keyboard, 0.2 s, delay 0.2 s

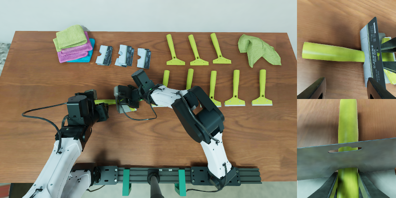R -127 776 267, -80 60 -6, -6 2 100, 23. L -195 704 215, 16 76 62, 95 -29 11, 44. Camera 794, 1 94 34, 100 -1 0

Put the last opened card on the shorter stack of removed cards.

R> x23 L> x1
